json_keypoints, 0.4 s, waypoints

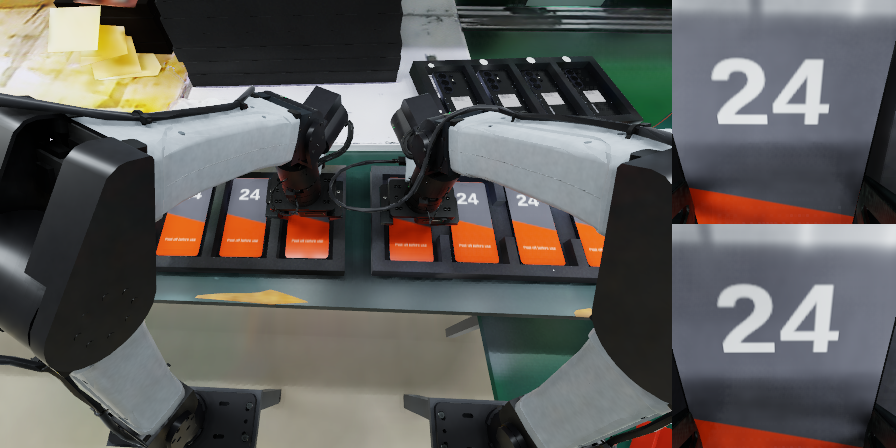R 329 -111 31, 8 1 -100, 2 -100 -1, 78. L 329 75 40, 6 -1 -100, 2 -100 1, 78. Camera 59 8 561, 43 3 -90, 4 -100 -1
{"right": {"points": [319.9, -112.2, 150.8, 327.8, -61.4, 31.8, 330.0, -159.6, 30.5]}, "left": {"points": [321.6, 76.1, 159.4, 330.2, 26.2, 40.0, 328.5, 124.6, 39.3]}}

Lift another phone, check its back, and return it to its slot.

{"right": {"points": [326.4, -113.1, 141.1, 324.0, -69.7, 20.6, 326.1, -159.7, 21.7]}, "left": {"points": [328.7, 80.1, 143.5, 325.9, 38.3, 22.4, 324.2, 128.3, 24.9]}}
